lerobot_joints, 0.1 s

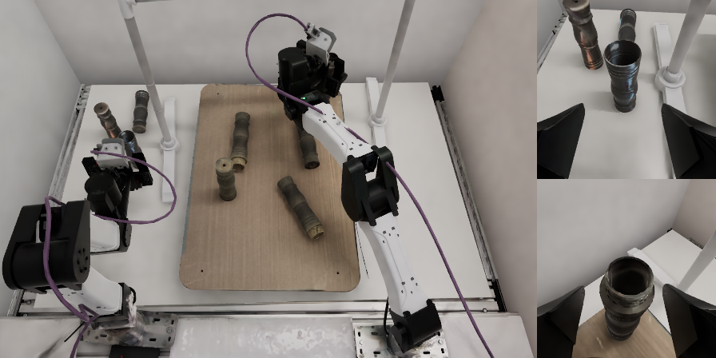R joints 26 149 135 2 65 8, 634 -133 205, 80 -60 -11, -59 -80 5, 80. L joints 11 89 15 66 0 0, 370 366 119, 97 17 -15, 17 -99 0, 78. Camera -141 -3 961, 50 1 -87, 5 -100 1
{"right_j1.pos": 25.7, "right_j2.pos": 149.3, "right_j3.pos": 134.6, "right_j4.pos": 2.1, "right_j5.pos": 64.7, "right_j6.pos": 8.0, "right_grip.pos": 89, "left_j1.pos": 10.5, "left_j2.pos": 88.8, "left_j3.pos": 14.6, "left_j4.pos": 65.9, "left_j5.pos": -0.5, "left_j6.pos": -0.4, "left_grip.pos": 87}

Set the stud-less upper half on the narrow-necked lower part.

{"right_j1.pos": 30.3, "right_j2.pos": 132.9, "right_j3.pos": 118.4, "right_j4.pos": 10.7, "right_j5.pos": 68.0, "right_j6.pos": 10.2, "right_grip.pos": 89, "left_j1.pos": 10.5, "left_j2.pos": 88.8, "left_j3.pos": 14.6, "left_j4.pos": 65.9, "left_j5.pos": -0.5, "left_j6.pos": -0.4, "left_grip.pos": 87}
